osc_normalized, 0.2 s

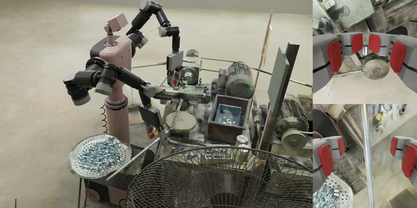R 395 -213 129, 21 10 -97, 87 -47 14, 106. L 335 267 239, -1 -1 -100, -33 -94 1, 11. Camera 851 -1469 1318, -29 77 -56, 94 35 0

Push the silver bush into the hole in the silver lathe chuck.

[0.000, 0.000, 0.000, 0.000, 0.000, 0.000, -1.00, 0.077, 0.019, 0.138, -0.039, -0.020, -0.205, 0.79]
